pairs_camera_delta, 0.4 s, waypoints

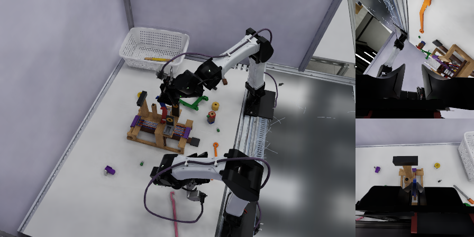R -72 -82 1077, -86 1 51, 32 -78 54, 8. L 89 147 1027, 54 -12 83, -80 21 56, 43. Camera 1074, -1 -57 -82

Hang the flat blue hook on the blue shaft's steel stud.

R: position x=+6 y=+1 z=-2 rotation rx=+0.8 ry=-3.5 rz=+1.2 grip=-8 | L: position x=+0 y=+0 z=+0 rotation rx=-0.4 ry=+0.0 rz=+0.2 grip=+1
